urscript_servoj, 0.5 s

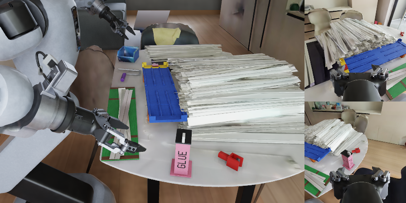R joints -131 49 109 122 51 -35 -56, 299 -432 236, 73 35 -59, 42 -91 -2, 90. L joints 134 -53 -110 -124 -51 34 50, 292 441 230, 73 -32 -60, -39 -92 1, 90. Camera 300 -928 604, 7 87 -48, 100 -7 1
servoj([-2.2921, 0.8539, 1.8953, 2.1345, 0.8931, -0.6170, -0.9769]) # right
rq_move(0) # right
servoj([2.3446, -0.9172, -1.9247, -2.1631, -0.8828, 0.5900, 0.8669]) # left
rq_move(0) # left

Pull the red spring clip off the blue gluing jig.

servoj([2.5218, -0.5865, -2.0165, -1.9497, -0.7340, 0.4489, 1.0327]) # left
rq_move(136) # left
